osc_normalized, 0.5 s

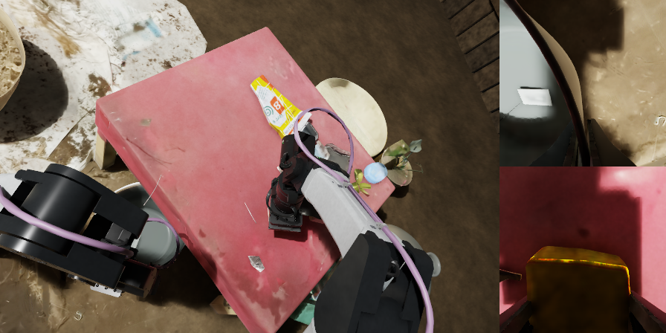R 364 -228 28, 15 -37 -92, -91 -42 2, 60. L 99 -23 -180, 21 -27 -94, -95 -30 -12, 5. Camera 1 3 698, 52 -13 -85, 47 -78 41

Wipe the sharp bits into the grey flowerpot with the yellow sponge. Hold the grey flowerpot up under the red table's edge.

[-0.214, 0.399, -0.004, 0.000, -0.001, 0.216, -0.10, 0.000, 0.000, 0.000, 0.000, 0.000, 0.000, 1.00]
